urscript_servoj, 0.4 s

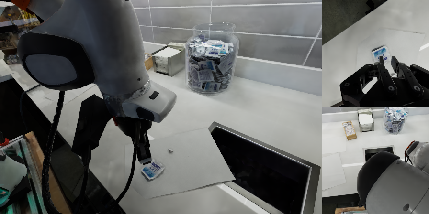R joints -16 5 -30 -140 4 145 -20, 340 -347 62, 0 -1 -100, 48 88 -1, 24. Camera 224 -575 404, 51 61 -61, 71 -70 -11
servoj([-0.2709, 0.0832, -0.5195, -2.4436, 0.0726, 2.5268, -0.3553])
rq_move(184)

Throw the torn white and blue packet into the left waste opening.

servoj([-0.2574, 0.1297, -0.5348, -2.4218, 0.1270, 2.5353, -0.0178])
rq_move(132)
